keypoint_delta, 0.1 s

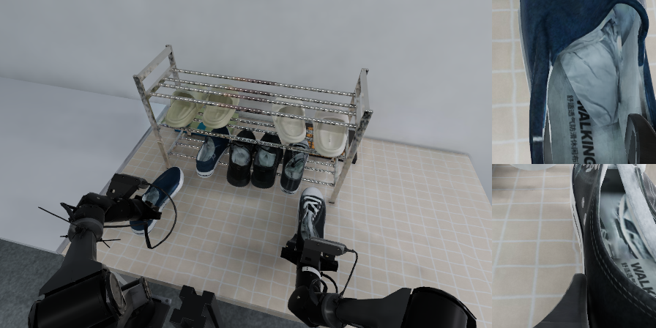R 182 699 331, 25 45 86, 96 -2 -27, 76. L -278 663 419, 28 81 51, 93 -11 -34, 10. Camera 789, 0 74 67, 100 0 0

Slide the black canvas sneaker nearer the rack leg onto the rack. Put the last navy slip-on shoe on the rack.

R508481498542490492463490514 L506483520485499513503495505
